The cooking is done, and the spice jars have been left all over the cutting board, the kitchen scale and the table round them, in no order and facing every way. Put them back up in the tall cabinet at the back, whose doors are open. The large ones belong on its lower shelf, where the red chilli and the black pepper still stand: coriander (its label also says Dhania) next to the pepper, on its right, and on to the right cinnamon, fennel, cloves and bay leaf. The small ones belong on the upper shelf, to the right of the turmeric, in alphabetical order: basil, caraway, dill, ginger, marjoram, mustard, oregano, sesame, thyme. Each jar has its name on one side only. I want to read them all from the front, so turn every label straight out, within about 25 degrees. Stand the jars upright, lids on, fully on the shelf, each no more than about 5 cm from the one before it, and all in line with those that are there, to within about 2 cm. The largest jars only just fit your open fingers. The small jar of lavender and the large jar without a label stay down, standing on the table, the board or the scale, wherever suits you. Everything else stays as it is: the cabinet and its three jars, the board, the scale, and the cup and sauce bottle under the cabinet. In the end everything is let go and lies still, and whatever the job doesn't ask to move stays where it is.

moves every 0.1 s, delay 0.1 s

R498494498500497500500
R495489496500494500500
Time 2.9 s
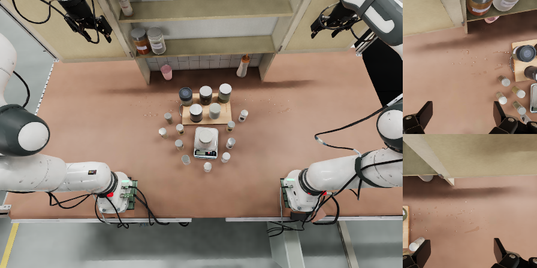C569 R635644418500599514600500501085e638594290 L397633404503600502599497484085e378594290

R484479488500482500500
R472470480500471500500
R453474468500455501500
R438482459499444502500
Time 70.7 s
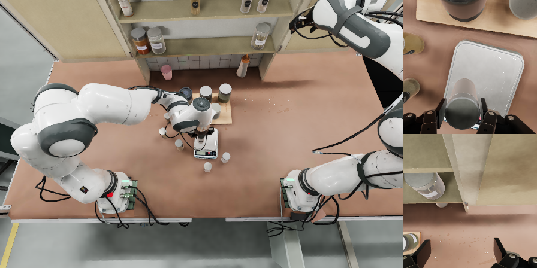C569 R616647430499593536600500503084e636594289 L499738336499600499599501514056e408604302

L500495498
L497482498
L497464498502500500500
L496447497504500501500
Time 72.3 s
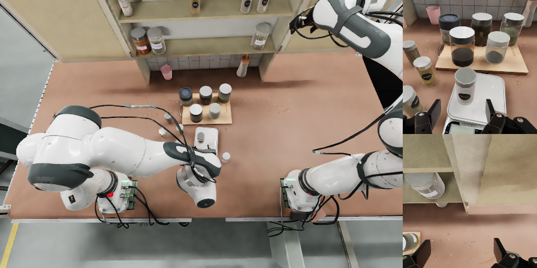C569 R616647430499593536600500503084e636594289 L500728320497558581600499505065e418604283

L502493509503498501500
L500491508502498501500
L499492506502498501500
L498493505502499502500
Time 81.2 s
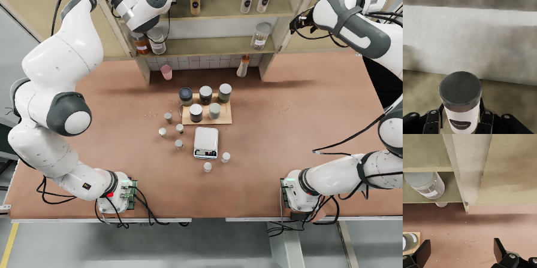C569 R616647430499593536600500503084e636594288 L455632464486557581599500517043e397605312

L497502498
L498501497
L498499496
L498498496
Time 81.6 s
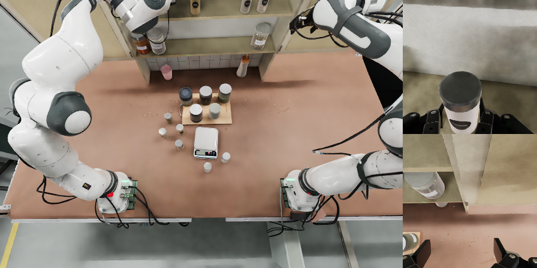C569 R616647430499593536600500503084e636594288 L455633464487556582599500515043e397605312

L498498496
L499498497
L499498499
hold
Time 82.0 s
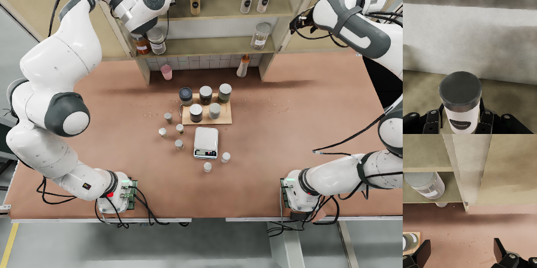C569 R616647430499593536600500503084e636594288 L454632463487556582599500516043e396605311

hold
hold
hold
L500501499500500501522
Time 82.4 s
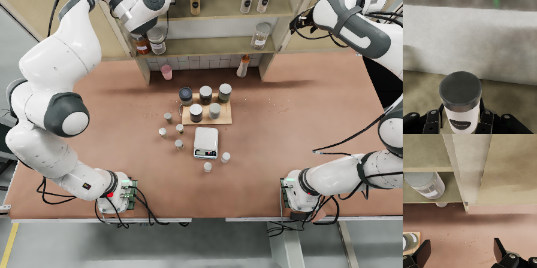C569 R616647430499593536600500503084e636594288 L454632463487556582599500516043e396604311

L500502497500500501522
L498502493500500500522
L497501490500500500515
L498499483
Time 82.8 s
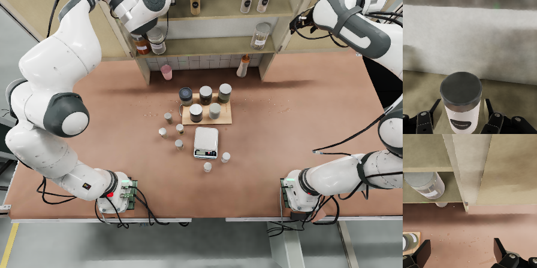C569 R616647430499593536600500503084e636594288 L454632463487555582599500516063e396604311

L500498477
L504496462
L507495448
L511497433499503500500
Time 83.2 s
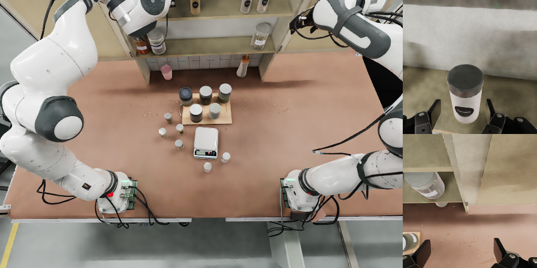C569 R616647430499593536600500503084e636594288 L454631459487555582599500516065e394602307

L513499423498505500500
L511509416492511501500
L508519413487517500500
L506532411480522500500
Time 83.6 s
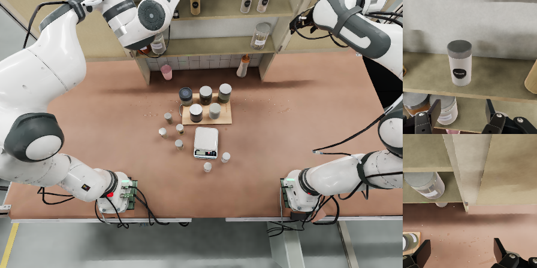C569 R616647430499593536600500503084e636594288 L460630437493557582600500509065e388596292

L503540411476525501500
L502545413474525503500
L504548415474525504500
L505552419473525505500
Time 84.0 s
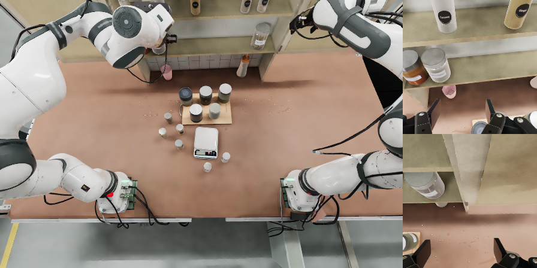C569 R616647430499593536600500503084e636594288 L461642411509575566599501486065e380592277

L506555420473524506500
L508556423474523507500
L509557425475522508500
L509558427476520508500
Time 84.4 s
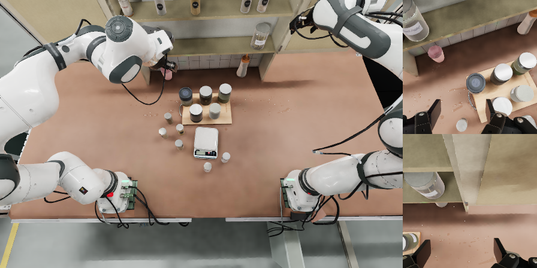C569 R616647430499593536600500503084e636594288 L462660389514590542593502464065e374592271

L509558429477518508500
L509559432479516508500
L510561434480514507500
L511563436482510506500
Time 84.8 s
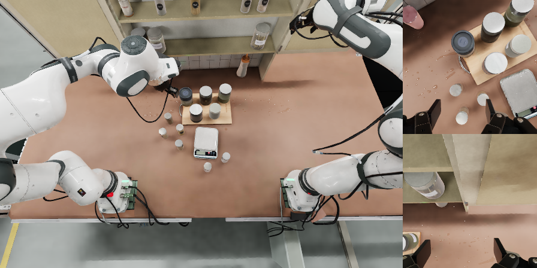C569 R616647430499593536600500503084e636594288 L462679368508598520587503450065e374592271

L513566438483507506500
L514569441486505505500
L516571444488503503500
L518573448492501500500
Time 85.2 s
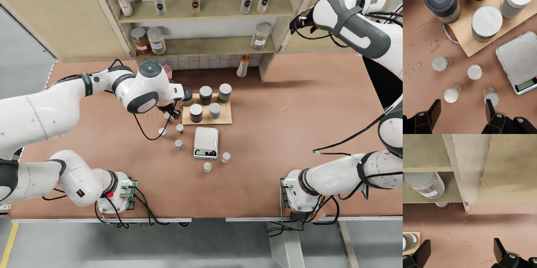C569 R616647430499593536600500503084e636594288 L461700350499600506583504444065e376592272

L518574449494500498500
L517569455496500498500
L516562460496500497500
L516545471497499497500
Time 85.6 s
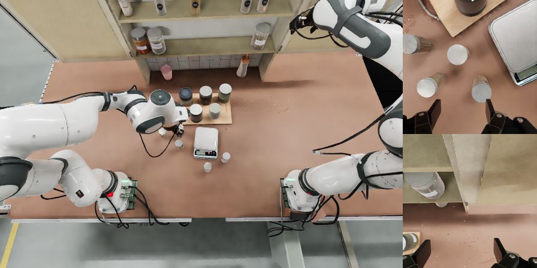C569 R616647430499593536600500503084e636594288 L462722335498600502582503443065e381592275

L516532480497499497500
L516516489497499497500
L515506495497499497500
L515500497498499497500
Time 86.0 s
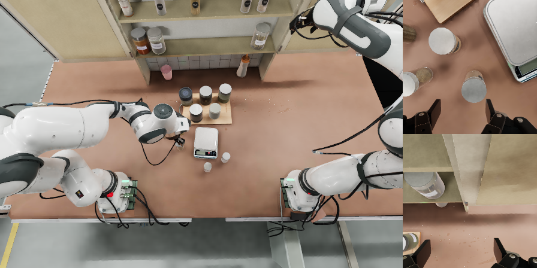C569 R616647430499593536600500503084e636594288 L462732329498600502582503443065e385593277

L515499497498499497500
L515499497498499498500
L514499497498499498500
L513499498498499498500
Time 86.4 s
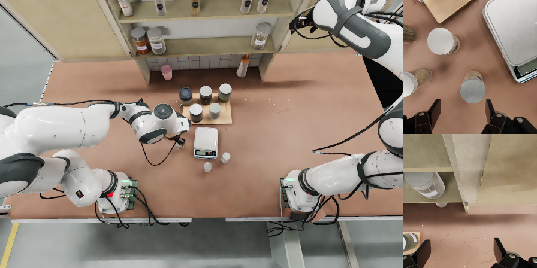C569 R616647430499593536600500503084e636594288 L463732329498600501583502444065e386593278

L511499500
L508500501
L505501502
L502501501
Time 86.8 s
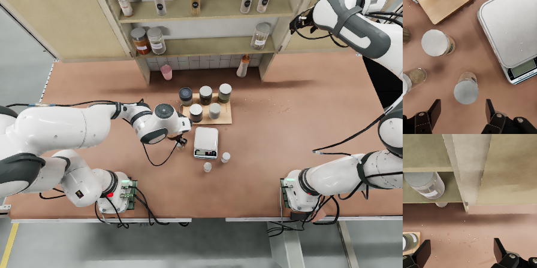C569 R616647430499593536600500503084e636594288 L465732329500600500583500445065e386593278

hold
hold
hold
L498499500
